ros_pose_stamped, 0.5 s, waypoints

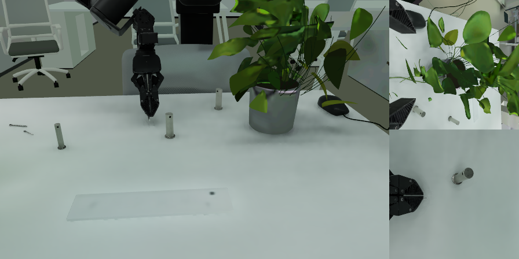R 543 -198 34, 38 5 -92, 14 -99 1, 3. L 372 212 213, 80 -15 -58, -16 -99 2, 108. Camera 1388 -133 383, -90 7 -43, 8 100 0
right_pose: {position: {x: 0.5435, y: -0.1976, z: 0.0335}, orientation: {x: -0.978, y: -0.067, z: -0.196, w: 0.011}}
right_gripper: {position: 0.0027}
left_pose: {position: {x: 0.3716, y: 0.2118, z: 0.2125}, orientation: {x: 0.887, y: -0.067, z: 0.455, w: 0.047}}
left_gripper: {position: 0.1080}

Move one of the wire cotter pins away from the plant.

right_pose: {position: {x: 0.5441, y: -0.2190, z: 0.0359}, orientation: {x: -0.978, y: -0.068, z: -0.198, w: 0.014}}
right_gripper: {position: 0.0000}
